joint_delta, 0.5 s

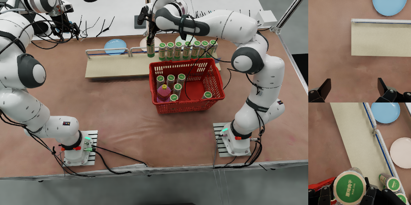R joints 20 27 31 -75 -8 112 -21, 525 3 372, 6 25 -97, 93 -36 -3, 54. L joints -2 3 0 -96 0 93 -4, 549 496 398, -9 0 -100, 1 -100 0, 89. Camera -293 11 1165, 44 -1 -90, -6 -100 -2

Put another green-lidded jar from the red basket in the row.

R541627450616446525541459 L500500500500500500500501
